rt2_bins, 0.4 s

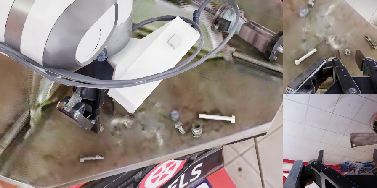R 351 -437 -99, 49 1 -87, 0 100 1, 88. L 433 378 30, -2 -1 -100, -100 4 2, 33. Camera 13 55 810, 50 31 -81, 53 -85 1

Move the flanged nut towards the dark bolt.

0 128 128 128 128 128 128 1 128 128 123 128 128 128 159
